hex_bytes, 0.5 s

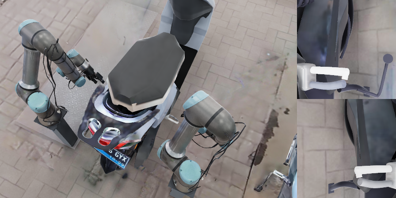R 261 1604 699, -53 81 25, -73 -59 35, 88. L -363 1600 997, 53 81 -26, -73 59 35, 88. Camera 2066, 0 88 47, 100 0 0

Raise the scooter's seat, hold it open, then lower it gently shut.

8008008008008008000007085E475987269575A000
